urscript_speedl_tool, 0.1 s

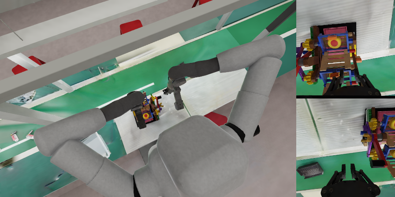R 134 795 281, -1 100 4, -94 0 -33, 13. L -66 836 185, -2 100 6, -95 0 -32, 26. Camera 1014, 0 96 29, 100 0 0

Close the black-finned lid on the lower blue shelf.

speedl(in_tool([0.000, 0.000, 0.000, 0.00, 0.00, 0.00]), a=5) # right
rq_move(209) # right
speedl(in_tool([0.004, -0.002, 0.058, 0.00, 0.00, 0.00]), a=5) # left
rq_move(164) # left
